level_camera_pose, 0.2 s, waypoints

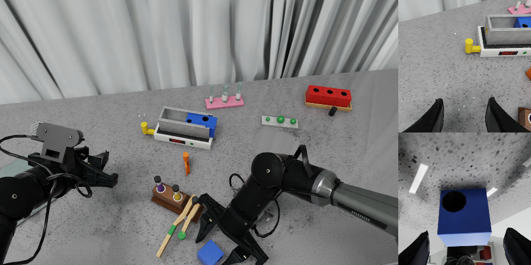R 31 610 161, -44 81 -38, 66 1 -75, 62. L -214 493 317, 22 57 79, 96 0 -27, 37. Camera 657, 0 80 60, 100 0 0
R508652290456581462566501425062 L447623329522557579596500473037

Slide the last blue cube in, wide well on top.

R507654291457582461568501427062
